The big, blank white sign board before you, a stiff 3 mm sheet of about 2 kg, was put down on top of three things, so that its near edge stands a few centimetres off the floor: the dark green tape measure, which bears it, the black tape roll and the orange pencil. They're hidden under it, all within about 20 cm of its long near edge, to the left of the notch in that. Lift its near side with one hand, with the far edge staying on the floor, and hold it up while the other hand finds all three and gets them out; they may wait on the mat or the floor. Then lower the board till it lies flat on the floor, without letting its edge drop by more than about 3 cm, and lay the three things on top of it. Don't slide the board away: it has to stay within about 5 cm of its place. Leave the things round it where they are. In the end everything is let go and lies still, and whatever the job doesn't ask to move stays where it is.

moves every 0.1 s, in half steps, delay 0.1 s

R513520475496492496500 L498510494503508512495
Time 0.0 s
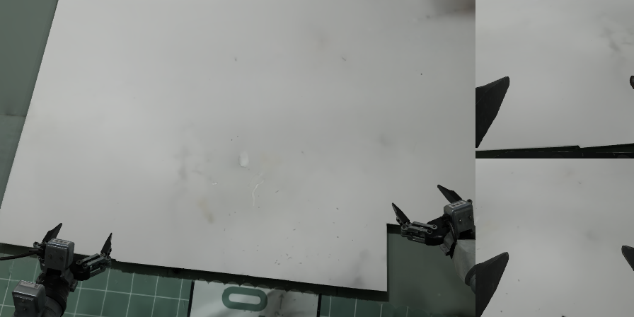C575 R588742298469558575593501537101e625650165 L425746283514562578598504480101e425657145

R525540451490486493500 L495518488507514524495
R546568420483478487500 L493534476508522534488
R553580405481472485500 L493542472510528543491
R561588395481472485500 L492548466510528547486
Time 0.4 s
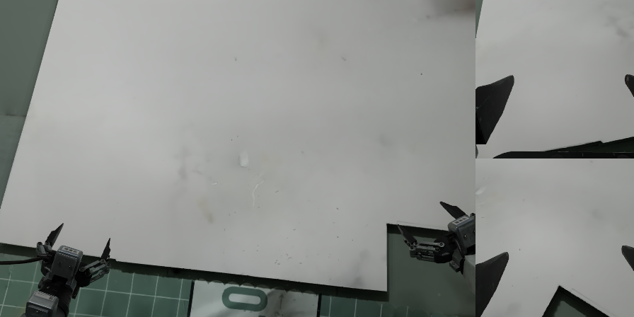C575 R594753285463567565586499550101e629645167 L423750280511559580590528467091e424656145

R562588393481472485500 L492548466512530547490
R560588391479472485500 L492548466512530547485
R559586395479472485500 L490548467510528547489
R551574408483474487500 L492548468512530547485
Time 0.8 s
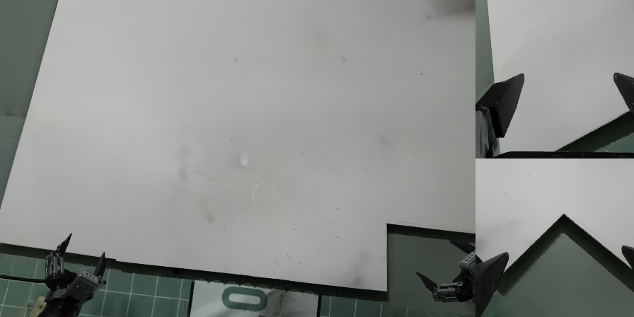C575 R605770263459578546574499568101e635640172 L422759274508555583564561454074e422656146

R544564422485478489500 L490546469512530547490
R533548444488484491500 L488550467510528549485
R524534459492490494500 L490546469512530549490
R511516481496494498500 L490550469512528547486
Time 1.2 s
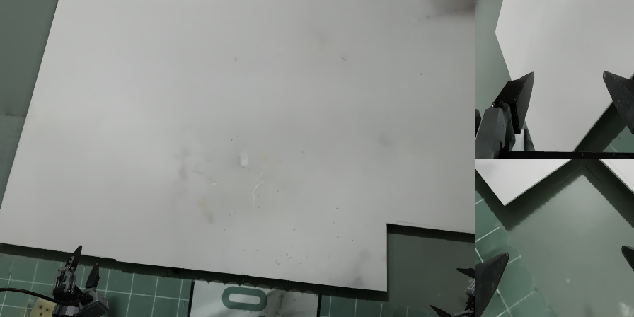C575 R612780251459584535565500576101e638640176 L421767269509549587526583450058e421659148

R502506492 L487554471512526545490
L491568482506520532490
L491580490503514522495
L494568500501506512500
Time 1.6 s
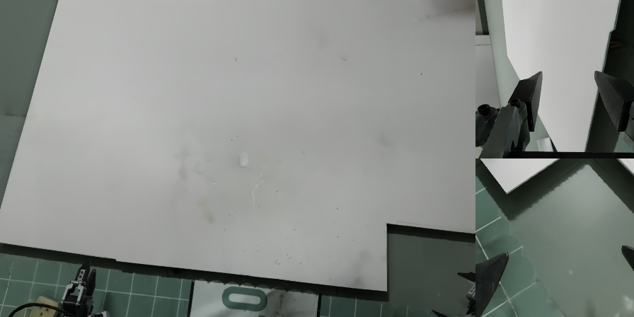C575 R612781250459585534564500577101e638640177 L419778266512545588496589455046e421665153

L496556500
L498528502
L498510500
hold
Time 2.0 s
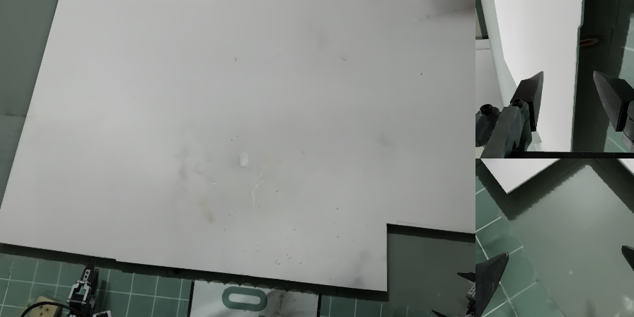C575 R612781250459585534564500577101e638640177 L419785266511546588495589454045e422672158

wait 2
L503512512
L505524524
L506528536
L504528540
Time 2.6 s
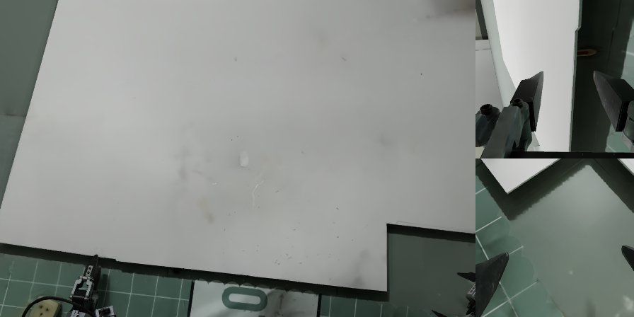C575 R612781250459585534564500577101e638640177 L420789270511546588495589455045e423675162

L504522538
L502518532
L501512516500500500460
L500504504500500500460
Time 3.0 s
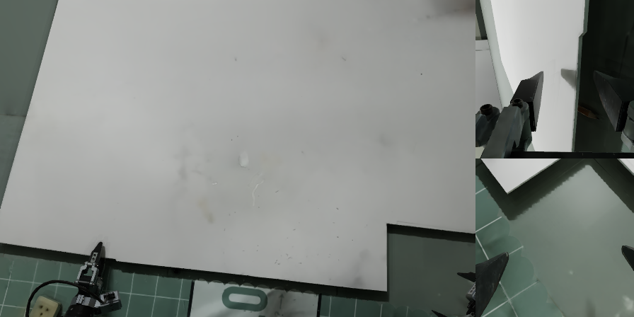C575 R612781250459585534564500577101e638640177 L420792277511545588495589455034e424679166

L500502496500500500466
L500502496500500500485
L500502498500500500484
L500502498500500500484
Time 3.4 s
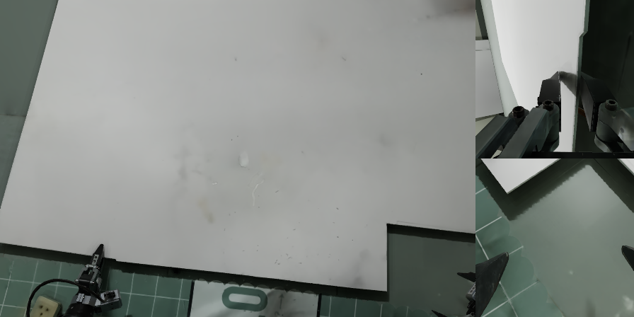C575 R612781250459585534564500577101e638640177 L420792277511545589495589455017e424679166

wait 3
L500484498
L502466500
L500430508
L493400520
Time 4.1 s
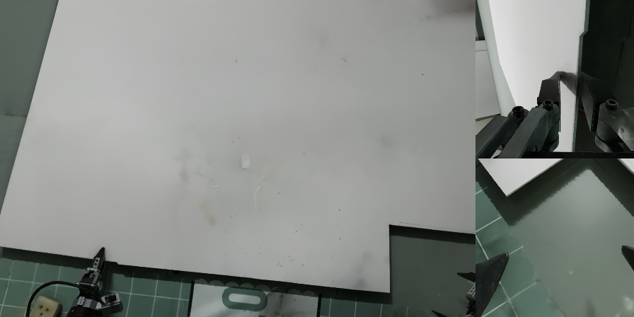C575 R612781250459585534564500577101e638640177 L421788274511548587495588452017e422674162

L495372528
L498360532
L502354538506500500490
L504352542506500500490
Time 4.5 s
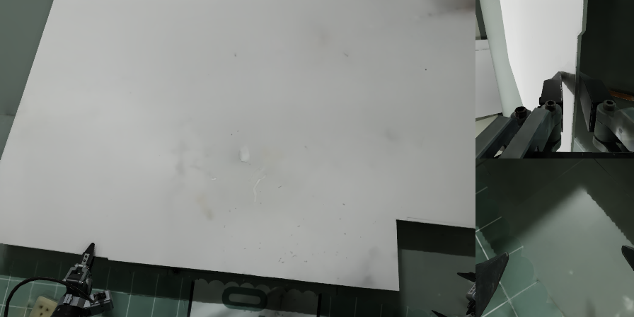C575 R612781250459585534564500577101e638640177 L421767276510549587495587451014e416660153

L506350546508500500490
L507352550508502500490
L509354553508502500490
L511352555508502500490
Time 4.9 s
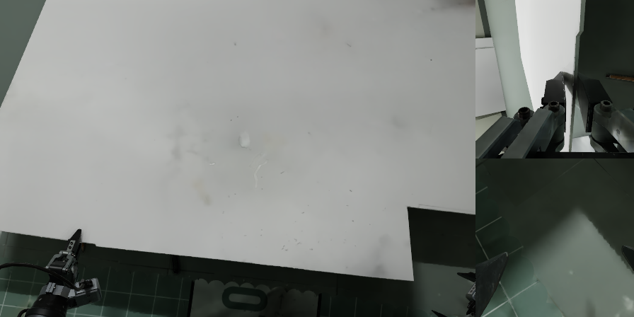C575 R612781250459585534564500577101e638640177 L420739283510549587495587451010e410645148

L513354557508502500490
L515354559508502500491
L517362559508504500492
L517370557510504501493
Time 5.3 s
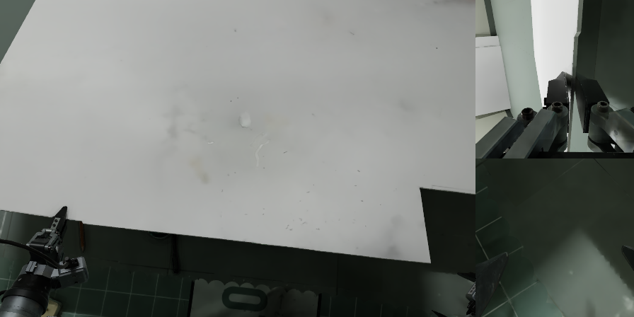C575 R612781250459585534564500577101e638640177 L421719290509549587495587451008e408637147

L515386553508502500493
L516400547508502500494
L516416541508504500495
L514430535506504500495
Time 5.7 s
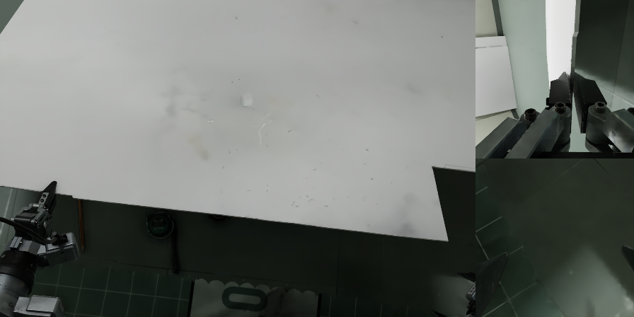C575 R612781250459585534564500577101e638640177 L422703298510548587495588452005e406635147

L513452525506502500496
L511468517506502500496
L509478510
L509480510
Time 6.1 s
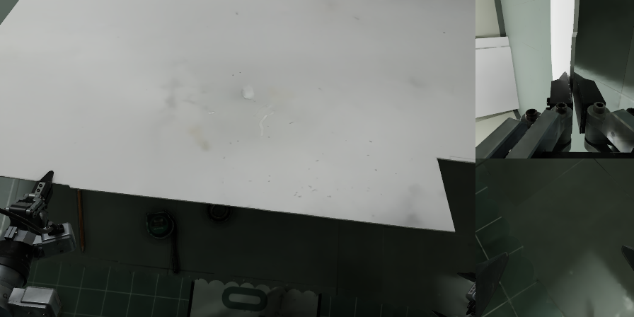C575 R612781250459585534564500577101e638640177 L422700299510548587495588452005e406634148

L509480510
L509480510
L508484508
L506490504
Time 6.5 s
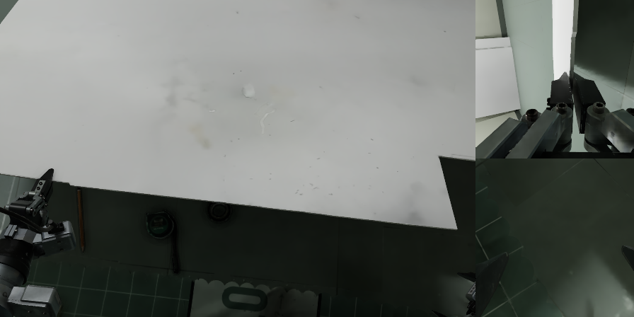C575 R612781250459585534564500577101e638640177 L423698300510547588495588454004e405635148

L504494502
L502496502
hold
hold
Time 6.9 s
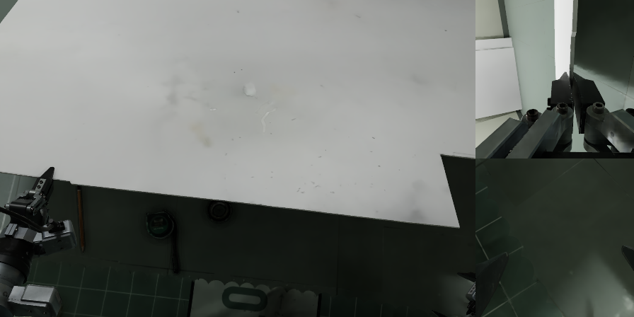C575 R612781250459585534564500577101e639640177 L423697301510546588495589454004e405635148

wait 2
R496480508493510510500
R491462514489520519500
R489440525484528529491
R485428527480536539491
R486420531478538541488
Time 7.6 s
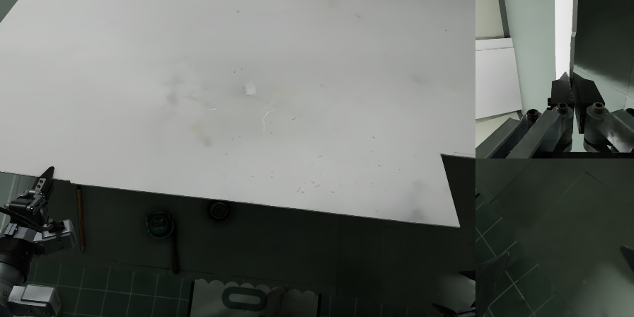C575 R609770254447578534576525561094e639637177 L423697301510546588495589454004e405635148

R487422527478538539492
R486420529478538539490
R484420529478538541493
R484422529478538541490
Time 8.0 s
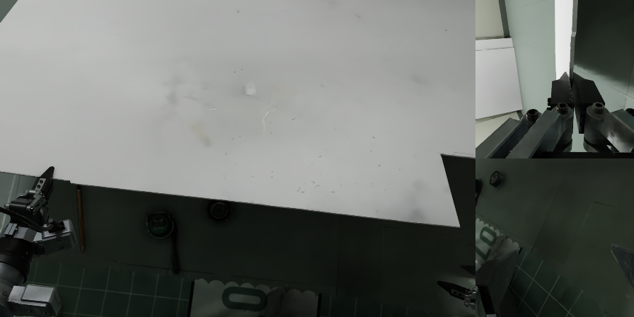C575 R605751261434564539575560527081e639634174 L423697301510546588495589454004e405635148

R485422527478538541493
R483420527478538541490
R482420529478538543493
R482420529478538543490
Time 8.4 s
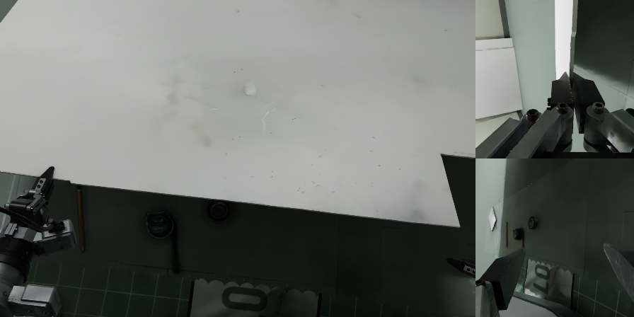C575 R602736267429552548558581499071e637631171 L423697301510546588495589454004e405635148

R483422527478538541493e501456488
R481420527478538539490e506442492
R477426519476534539492
R477422523478536541490
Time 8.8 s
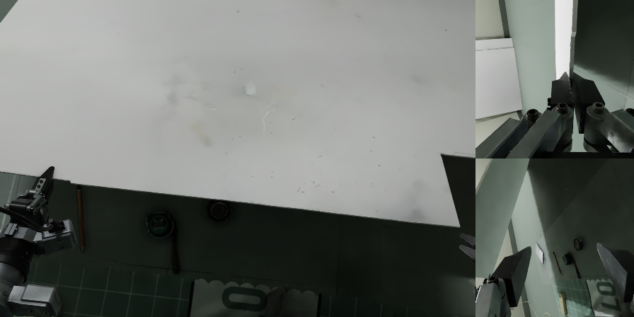C575 R599720273431539561527592471060e636623168 L423697301510546588495589454004e405635148

R479420525478536541493e502432496
R475418523482526531493e511416511
R471422519487516521500
R475436517493508512500
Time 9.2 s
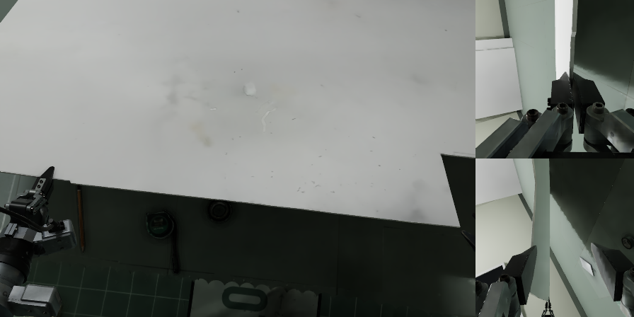C575 R596703279438532572496590457051e635612166 L423697301510546588495589454004e405635148

R479450511e500454506
R488474505e503470510
R494492500
hold
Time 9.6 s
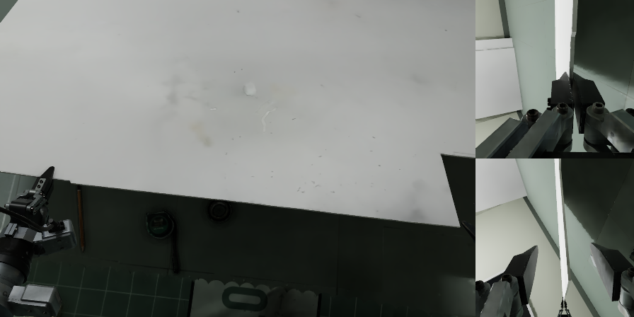C575 R593698280438531572495590456050e636606167 L423697301510546588495589454004e405635148

hold
R485508513500500500492
R473516529500500500492
R460518538500500502487
R460518538500500502491
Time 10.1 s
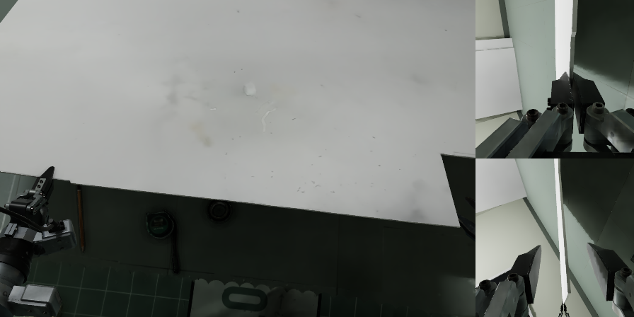C575 R588701286438531572494590456039e639609171 L423697301510546588495589454004e405635148

R464516532500498502489
R471514527500498500493
R485508513500500500466
R494500502500500500469
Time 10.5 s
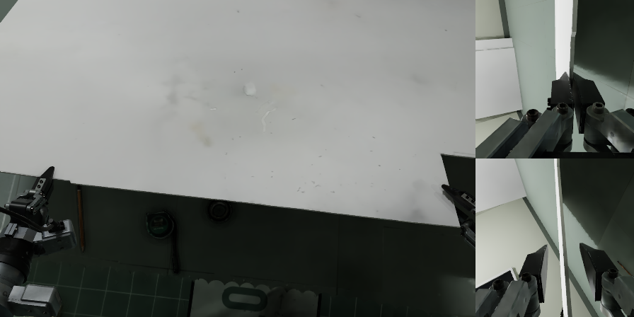C575 R584703291438531572495590456011e642612176 L423697301510546588495589454004e405635148

R498500498498500500481
R500500500
hold
hold
